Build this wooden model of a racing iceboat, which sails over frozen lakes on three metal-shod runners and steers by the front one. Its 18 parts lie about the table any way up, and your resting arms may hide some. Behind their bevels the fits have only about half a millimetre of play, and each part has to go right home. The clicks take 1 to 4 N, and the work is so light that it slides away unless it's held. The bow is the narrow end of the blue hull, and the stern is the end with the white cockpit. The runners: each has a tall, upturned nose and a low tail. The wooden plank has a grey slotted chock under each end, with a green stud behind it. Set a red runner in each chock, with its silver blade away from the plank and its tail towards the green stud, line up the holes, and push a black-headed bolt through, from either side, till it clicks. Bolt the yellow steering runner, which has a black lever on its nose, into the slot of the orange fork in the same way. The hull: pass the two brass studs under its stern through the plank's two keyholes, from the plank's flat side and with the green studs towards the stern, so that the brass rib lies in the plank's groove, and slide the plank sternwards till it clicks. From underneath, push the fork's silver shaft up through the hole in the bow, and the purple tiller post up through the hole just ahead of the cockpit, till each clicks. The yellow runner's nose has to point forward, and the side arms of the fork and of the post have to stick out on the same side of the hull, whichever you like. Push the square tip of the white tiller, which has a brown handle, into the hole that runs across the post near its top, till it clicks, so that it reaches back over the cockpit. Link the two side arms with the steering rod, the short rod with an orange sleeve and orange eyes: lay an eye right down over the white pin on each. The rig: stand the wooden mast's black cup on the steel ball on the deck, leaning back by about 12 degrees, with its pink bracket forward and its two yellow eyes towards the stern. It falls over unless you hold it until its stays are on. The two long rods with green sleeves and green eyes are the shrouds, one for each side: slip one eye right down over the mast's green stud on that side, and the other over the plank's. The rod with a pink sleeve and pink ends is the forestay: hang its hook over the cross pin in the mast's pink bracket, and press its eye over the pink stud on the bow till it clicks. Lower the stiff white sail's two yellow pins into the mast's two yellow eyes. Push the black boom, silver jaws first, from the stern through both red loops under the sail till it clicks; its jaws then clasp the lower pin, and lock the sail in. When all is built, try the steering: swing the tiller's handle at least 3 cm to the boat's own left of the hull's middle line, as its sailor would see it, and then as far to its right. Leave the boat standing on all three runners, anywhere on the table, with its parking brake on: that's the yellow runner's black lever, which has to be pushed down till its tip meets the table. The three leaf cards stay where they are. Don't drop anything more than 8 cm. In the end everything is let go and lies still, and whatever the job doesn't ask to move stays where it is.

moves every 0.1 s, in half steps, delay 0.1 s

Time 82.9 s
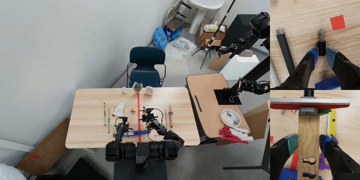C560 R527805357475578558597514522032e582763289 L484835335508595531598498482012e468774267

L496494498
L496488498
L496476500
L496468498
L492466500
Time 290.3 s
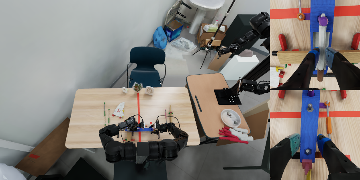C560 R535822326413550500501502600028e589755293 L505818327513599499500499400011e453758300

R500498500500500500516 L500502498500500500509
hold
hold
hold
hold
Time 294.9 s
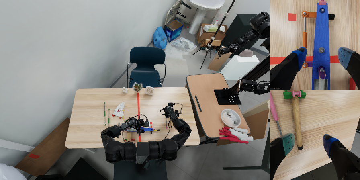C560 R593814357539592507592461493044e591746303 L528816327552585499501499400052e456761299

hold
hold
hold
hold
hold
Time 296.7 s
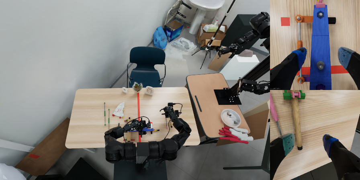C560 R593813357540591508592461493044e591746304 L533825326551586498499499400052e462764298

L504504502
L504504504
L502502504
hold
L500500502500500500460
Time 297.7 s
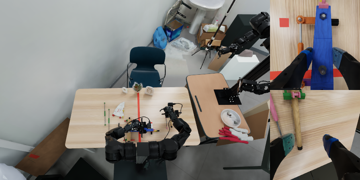C560 R593813357540591508592461493044e591746304 L534826326551586498499498400030e464765298

hold
hold
L500496502
L500496502
L500500502
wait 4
L509500517500486500490
L518500529500472500490
L515500523500478500490
L511500517500482498490
L511500521500478498490
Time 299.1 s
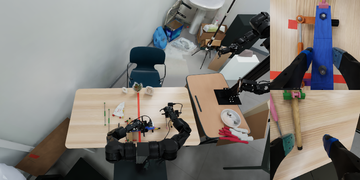C560 R593813357540591508592461493044e591746304 L537826330551586505512499401030e467765298

L511502521500478500490
L507502512498486500490
L503502510498488500490
L503502514500484500490
L505502514500482500490
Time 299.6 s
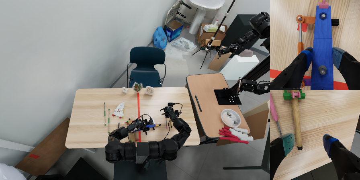C560 R593813357540591508592461493044e591746304 L539826334550586512526499403030e470766297

L505502514500484500490
L503502512498486498490
L500502508498490500490
L498502504
hold
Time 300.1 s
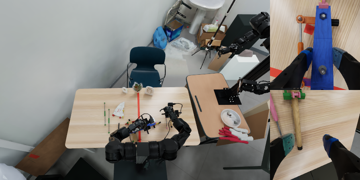C560 R593813357540591508592461493044e591746304 L540826337549586516534499406030e472767297

hold
hold
hold
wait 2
L498502500500500500520
L498502500500500500520
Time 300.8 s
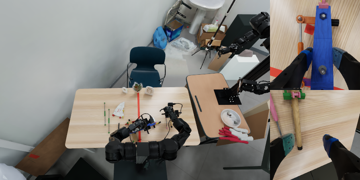C560 R593813357540591508592461493044e591746304 L540826337549586517534499406032e472767297

L498502500500500500517
hold
hold
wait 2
R500502500500500500491 L486472495
R498504500500500500491 L470448490
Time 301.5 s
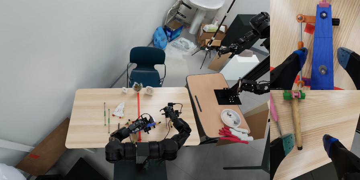C560 R594813357540591508592461493041e591746304 L538825336548586516535498406049e470767296

R496504500500500500494 L472440493
R494504500 L464448498498490500500
R496504498 L452454503496482502500
R496504498 L445458509496480502500
R496504500 L446462507496478502500
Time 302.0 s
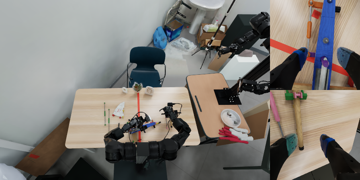C560 R593814358540591508592461493035e590746304 L527813336545588518544496411049e460765294

R494506500 L439466509494476504500
R494506498 L446472507494480504500
R496506498 L443474509496478504500
R494508498 L437474509494476504500
R494508498 L445478509494478504500
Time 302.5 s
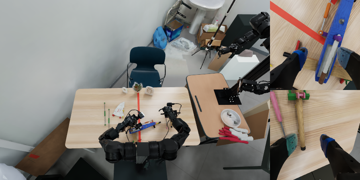C560 R591815358540591508592461493035e589747304 L511806338537590522562493422049e452763292

R494508498 L445480509494478504500
R494508498 L437482509494476504500
R494508498 L441486509496478504500
R494508498 L444488507494478504500
R494508498 L438490507492476504500e464472496
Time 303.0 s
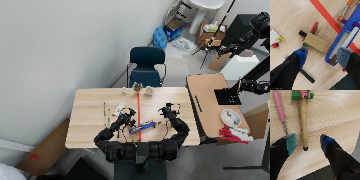C560 R590816358540591507592461493035e588748305 L497803340530593523577491437049e445760289

R494508498 L441492509496480504500e466470500
R494510498 L441494513496480506500
R494510498 L437498509492476506500
R496508498 L441498511494478506500
R496508498 L439502511496476506500
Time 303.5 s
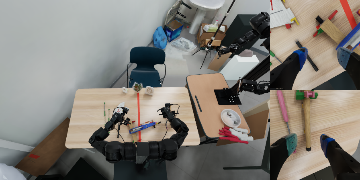C560 R588817357540592507592461493035e587748305 L482802342521595522588491454049e439755288

R496510498 L435504511494474504500e476474497
R494510498 L441504509494478504500e476472499
R498510498 L439508513494478506500
R498512498 L437514511492476506500
R500512498 L439512509494478506500
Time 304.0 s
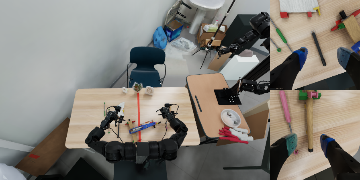C560 R587819358540591508592461493035e586749305 L467804344514597519596492473049e435751287

R500510498 L439512511496476504500
R504510498 L435518511494474504500
R502510498e494512492 L439518509494476506500
R502510498e494514492 L445518509494478504500e495488510
R500510498 L449518511496480504500e497488512
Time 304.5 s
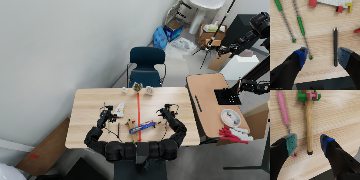C560 R588821358541591508591460493035e585751305 L453808346508598516600493493049e434750287

R502508498 L446520507494482506500
R502508498 L460516506496486504500
R500506500 L472514507498488502500
R500506500 L482514505498492500500
R500506500 L486512503498494500500
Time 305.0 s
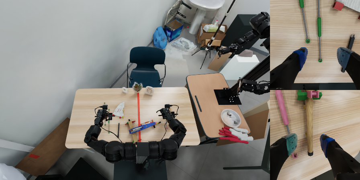C560 R588822357541591507591460493035e584752305 L443813347502599513600497506049e434749288

R500504500 L488508505498494502500
R500504500 L490506505
R500504500 L490506505500496500500
R500504500 L488508503500496502500
R500504500 L492506504500496500500
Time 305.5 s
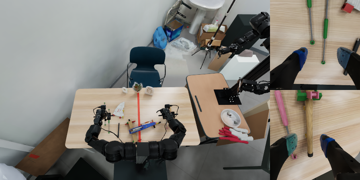C560 R589823358541591507591460493035e584752305 L440815347501599512599498511049e435749289

L498504504
hold
L502498504
L502498504
L502498504
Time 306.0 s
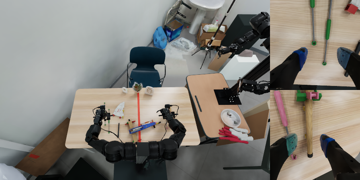C560 R589823358541591507591460493035e584752305 L439816347501599512599498512049e436749290

L502498504
L502498504
L502498502
L502498502
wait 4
R506516500502500500500
R512530503
R516538497502502500500
R516538499
R514530499
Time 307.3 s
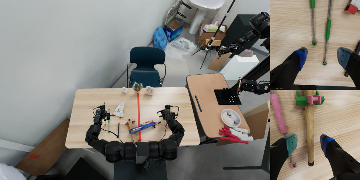C560 R591830358540591510592461492035e581754305 L439816348501599512599498512049e436749290

R512522499
R510514501
R506508502
R504504500
R502504498
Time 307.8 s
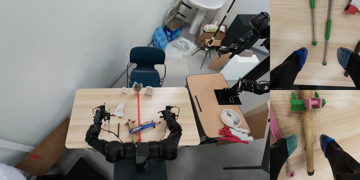C560 R593833359540591509592461492035e578755306 L439816348501599512599498512049e436749290

R502504496500500498465
R502504496500500498465
R502502498500500498480
R500500500500500500488
R500500500500498500488
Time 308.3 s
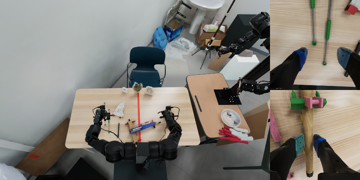C560 R593833358540591509591460491013e578755306 L439816348501599512599498512049e436749290

R500500500500500500488
R502492500
R502486500
R502474500
R506466498
R506462502
R504462502
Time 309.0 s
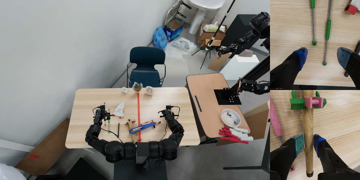C560 R592828358539592509592462491013e582754305 L439816348501599512599498512049e436749290

R504476502
R504488504
R504494502
R506494502
R506496502
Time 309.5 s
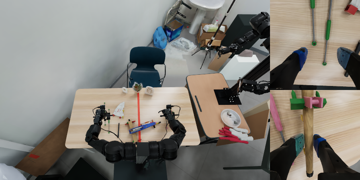C560 R592826358539592509592462492013e586752302 L439816348501599512599498512049e436749290

R506496502
R506496502
R506494502
R504494502
R506496502
R506496502
R506496502
R504496502
R492476500506490502490
R480456495510484509490
R470460490513478517490
R463476486515474521490
R461482484515472519490
R459482484513472519490
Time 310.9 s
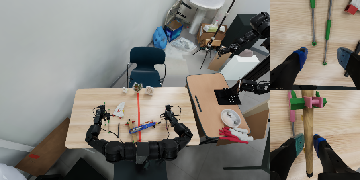C560 R584817356524594526596474506013e594748295 L439816348501599512599498512049e436749290

R459482486515472521490
R463480486515474521490
R463480484515474519490
R461480486515474519490
R461482484513474519490
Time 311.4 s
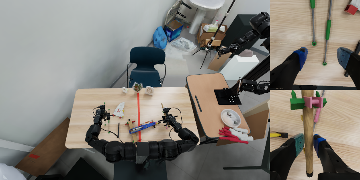C560 R573812353499591542596489528013e601744286 L439816348501599512599498512049e436749290

R463482486515474519490e514486469
R463482486515474521490e512486471
R463482484515474519490
R465480484515474519490
R463480484513474519490
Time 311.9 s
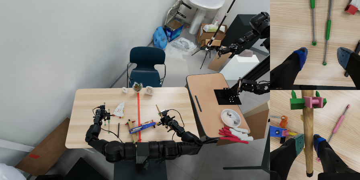C560 R562807349471582550587500549013e604740281 L439816348501599512599498512049e436749290

R465480484513474519490
R463480486515474519490
R463482484515474517490
R463484484515474519490
R465484484513474519490
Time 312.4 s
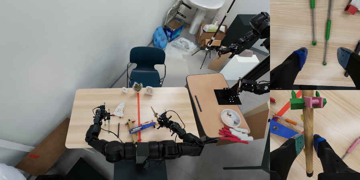C560 R551801346445566551572506569013e605739279 L439816348501599512599498512049e436749290

R467488482513474517490
R465486482513474519490
R461488482513474519490
R461486484513474519490
R461484484513474521490
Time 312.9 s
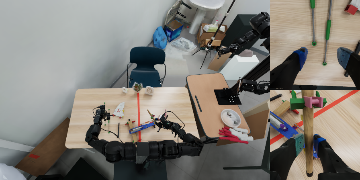C560 R542797340424550542552507585013e604741279 L439816348501599512599498512049e436749290

R463482488515474519490
R463484486515474519490
R461484486515474521490
R461484486513474519490
R461482488513474519490
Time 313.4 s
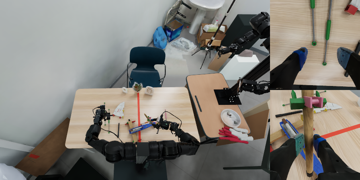C560 R532792336408530527528502596013e601746282 L439816348501599512599498512049e436749290

R461480488515474521490e484512535
R476492493509486513490e492500532
R482496495508486508490
R478490493509484511490
R474488493509484511490
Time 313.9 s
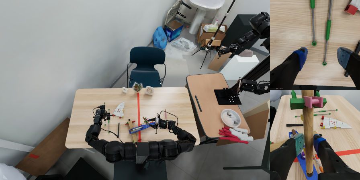C560 R526788333402515513512495599013e597749288 L439816348501599512599498512049e436749290

R484494493506490506490
R494506498502496504490e495496522
R498514500502496502490e493496522
R498516500
R498514500502496502490
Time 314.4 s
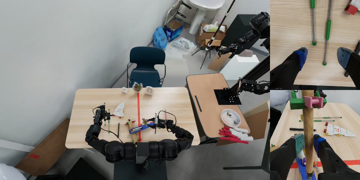C560 R524789332401511508507493600013e595750292 L439816348501599512599498512049e436749290

R498516498
R498514500502498500490
R500508500
hold
hold
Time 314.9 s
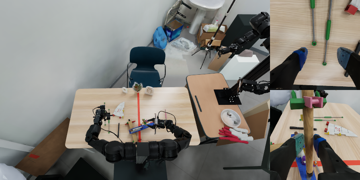C560 R524792332401510506506492600013e593752293 L439816348501599512599498512049e436749290

hold
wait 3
R498504500500502502490
R498510500498502504490
R498514500496504504490
R500512498
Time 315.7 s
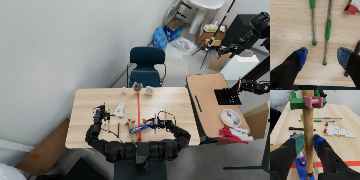C560 R523793333401508508507492599013e592753294 L439816348501599512599498512049e436749290

R502506498
hold
hold
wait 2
R500504498
R500506496
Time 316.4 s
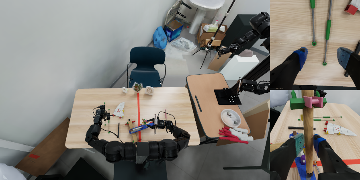C560 R524794333401508508508493599013e591753293 L439816348501599512599498512049e436749290

R500506496
hold
hold
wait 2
R500504500498498500490
R500506500
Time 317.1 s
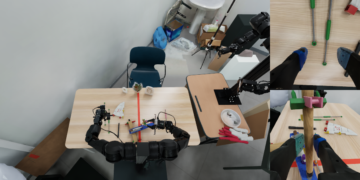C560 R524795332401508508508493599013e591754293 L439816348501599512599498512049e436749290

R502506502
R502506502
R502510502
R502514500
R502510500
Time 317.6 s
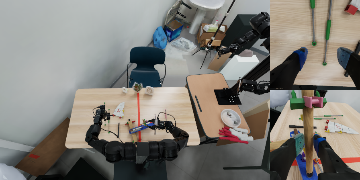C560 R524796332401506508508494600013e590755294 L439816348501599512599498512049e436749290

R500504500
R498502498
hold
hold
hold
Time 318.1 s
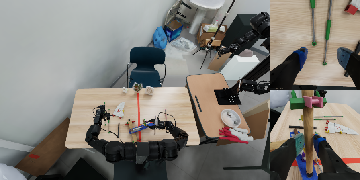C560 R524796332400506508507494600013e589755294 L439816348501599512599498512049e436749290

hold
hold
hold
hold
L514514501500500500483
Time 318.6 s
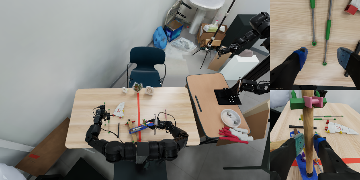C560 R524796332401507508507494600013e589755294 L439816348501599512599498512049e436750290

L524524499500500500483
L526526497498502500490
L512526493
L504524496
L504524496
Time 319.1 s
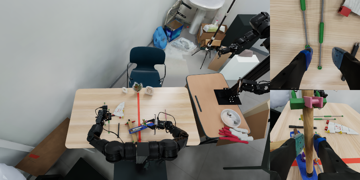C560 R524796332401507507507494600013e589755294 L443820349501599513599497511032e438751291

L504522496
L504520496
L502520496
L502518496
L502516496
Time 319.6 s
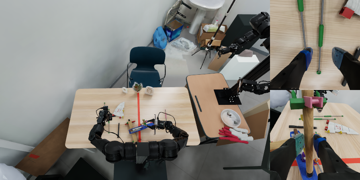C560 R524796332401507507507494600013e589755294 L444824349501599513599498512032e440753292

L502510496
L502506496
L500504496
L500504496
L500504496
L500504496
L500504496
L500502496
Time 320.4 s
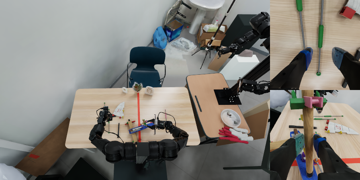C560 R524796332401507507507494600013e589755294 L444825349501599512599498512032e440753292

hold
hold
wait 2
L500516500
L502530502
L506538500498502500500
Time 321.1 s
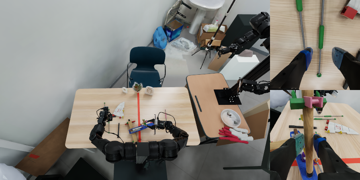C560 R524796332401507507507494600013e589755294 L444828349501599512599498511032e442754293

L504538500
L500530502
L498522504
L498512506
L500508504
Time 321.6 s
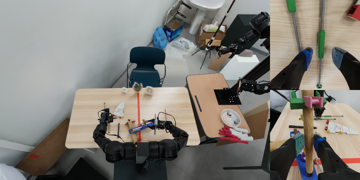C560 R524796332401507507507494600013e589755294 L445835348501599511599498511032e446756295

L500502506
L502500506
L502500502502500502468
L502500502502500502468
L500500502500500500482
